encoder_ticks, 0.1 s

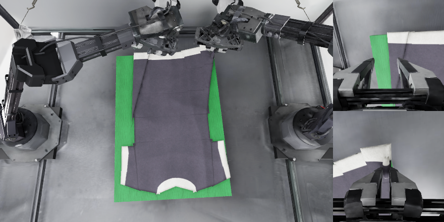R joints -39 10 15 -9 60 66, 275 -171 110, 15 -1 -99, -18 -98 -1, 11. L joints 23 39 -39 21 110 -57, 246 70 170, 18 45 -88, -6 -88 -47, 41. Camera -156 -7 799, 29 0 -96, 0 -100 0
1608,2157,2218,1940,2736,2796,11,2307,2486,1608,2292,3304,1401,41

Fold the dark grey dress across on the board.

1640,2196,2110,1916,2867,2794,0,2318,2369,1777,2236,3210,1381,41
